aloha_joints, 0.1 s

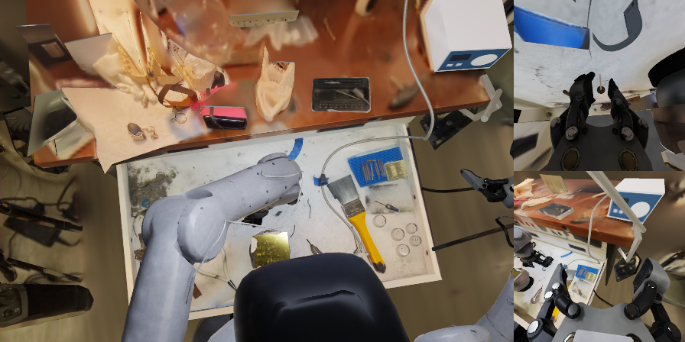R joints -95 -71 149 -119 -13 -47 73, 355 -444 330, 90 37 -24, 38 -93 -2, 121. L joints 174 108 -122 -60 -26 -15 -61, 332 54 13, -17 35 -92, -98 -19 11, 22. Camera 184 41 1275, 20 -3 -98, -13 -99 0
[3.038, 1.880, -2.138, -1.054, -0.452, -0.268, -1.071, 0.18, -1.656, -1.233, 2.603, -2.071, -0.220, -0.819, 1.280, 1.00]

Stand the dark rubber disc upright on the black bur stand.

[3.037, 1.880, -2.138, -1.057, -0.453, -0.267, -1.069, 0.15, -1.656, -1.233, 2.603, -2.071, -0.220, -0.819, 1.280, 1.00]
